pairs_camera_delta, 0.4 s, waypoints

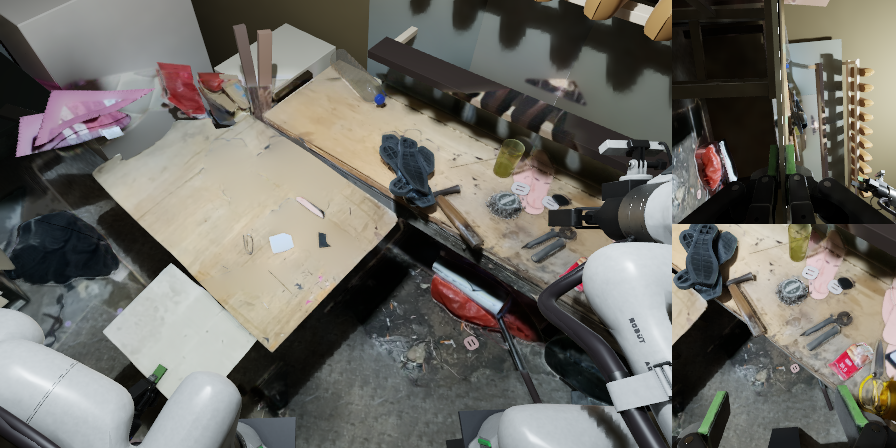R 423 -9 735, -1 1 100, 100 0 1, 85. L -429 363 1028, 51 -78 36, -6 -45 -89, 4. Camera 1046, -2 -48 -88

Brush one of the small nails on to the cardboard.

L: position x=+12 y=-13 z=+5 rotation rx=+0.1 ry=-0.3 rz=+0.2 grip=-4
